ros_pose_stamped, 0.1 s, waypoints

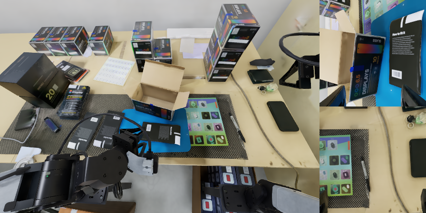R 274 -354 303, 45 0 -89, 1 -100 0, 98. L 158 70 154, 70 -47 -54, -61 1 -79, 58. Camera 35 -4 563, 51 5 -86, 4 -100 -3
right_pose: {position: {x: 0.2743, y: -0.3542, z: 0.3034}, orientation: {x: 0.972, y: 0.006, z: 0.233, w: 0.001}}
right_gripper: {position: 0.0979}
left_pose: {position: {x: 0.1581, y: 0.0698, z: 0.1544}, orientation: {x: -0.535, y: 0.696, z: -0.455, w: 0.150}}
left_gripper: {position: 0.0575}

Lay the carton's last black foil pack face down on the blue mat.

right_pose: {position: {x: 0.2745, y: -0.3550, z: 0.3034}, orientation: {x: 0.972, y: 0.011, z: 0.235, w: 0.001}}
right_gripper: {position: 0.0982}
left_pose: {position: {x: 0.1613, y: 0.0714, z: 0.1621}, orientation: {x: -0.536, y: 0.691, z: -0.459, w: 0.156}}
left_gripper: {position: 0.0585}
